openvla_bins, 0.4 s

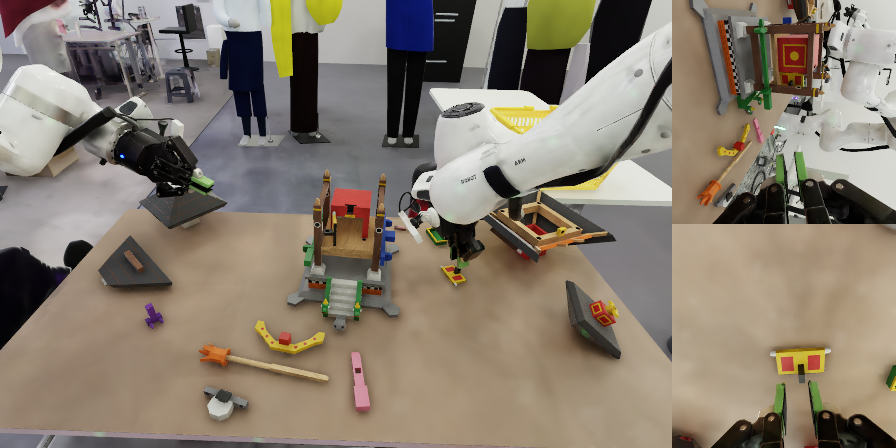R 270 75 810, 20 76 62, -30 -56 77, 24. L -249 -72 701, 89 46 2, 41 -78 -48, 12. Camera 577, 2 -82 -57

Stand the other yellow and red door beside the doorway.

128 131 132 127 129 129 70 128 128 128 128 128 128 36
